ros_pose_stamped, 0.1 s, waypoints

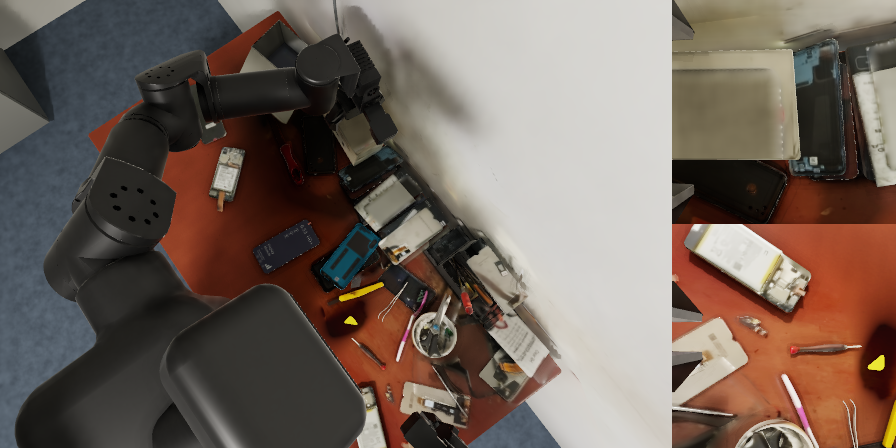R 168 -308 128, -4 28 -96, 99 16 0, 23. L 463 331 130, -1 0 -100, -99 13 1, 100. Camera 187 28 1048, 10 13 -99, 81 -59 0
right_pose: {position: {x: 0.1679, y: -0.3082, z: 0.1284}, orientation: {x: -0.642, y: -0.754, z: -0.093, w: 0.106}}
right_gripper: {position: 0.0233}
left_pose: {position: {x: 0.4629, y: 0.3309, z: 0.1301}, orientation: {x: 0.658, y: -0.753, z: -0.001, w: 0.002}}
left_gripper: {position: 0.0997}

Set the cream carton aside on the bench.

right_pose: {position: {x: 0.1688, y: -0.3081, z: 0.1286}, orientation: {x: -0.642, y: -0.753, z: -0.094, w: 0.106}}
right_gripper: {position: 0.0251}
left_pose: {position: {x: 0.4685, y: 0.3316, z: 0.0981}, orientation: {x: 0.654, y: -0.756, z: -0.003, w: -0.001}}
left_gripper: {position: 0.0996}
